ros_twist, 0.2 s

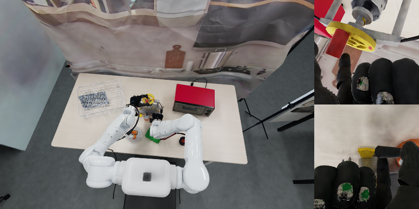R 467 25 36, 9 61 -79, -87 43 23, 30, tips -9 -135 194, -1 -177 190, -4 -127 90, 6 -125 86, 10 -127 69. L 521 67 264, 21 -79 -57, 97 26 -1, 39, tips -33 134 191, -26 178 185, -11 134 94, -1 132 79, 10 126 67. Camera -47 -36 1305, 46 2 -89, 7 -100 1

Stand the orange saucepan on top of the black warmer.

right_twist: {linear: {x: 0.008, y: 0.021, z: -0.025}, angular: {x: 0.02, y: -0.03, z: 0.04}}
right_gripper: {position: 0.000}
right_thumb: {thumb_x: 0.049, thumb_y: -0.043, thumb_z: -0.023}
right_index: {index_x: 0.036, index_y: 0.059, index_z: -0.034}
right_middle: {middle_x: 0.000, middle_y: 0.000, middle_z: 0.000}
right_ring: {ring_x: 0.000, ring_y: 0.000, ring_z: 0.000}
right_little: {little_x: 0.000, little_y: 0.000, little_z: 0.000}
left_twist: {linear: {x: -0.030, y: 0.125, z: 0.065}, angular: {x: 0.00, y: 0.00, z: 0.00}}
left_gripper: {position: 0.041}
left_thumb: {thumb_x: 0.000, thumb_y: 0.000, thumb_z: 0.000}
left_index: {index_x: 0.000, index_y: 0.000, index_z: 0.000}
left_middle: {middle_x: 0.000, middle_y: 0.000, middle_z: 0.000}
left_ring: {ring_x: 0.000, ring_y: 0.000, ring_z: 0.000}
left_little: {little_x: 0.000, little_y: 0.000, little_z: 0.000}
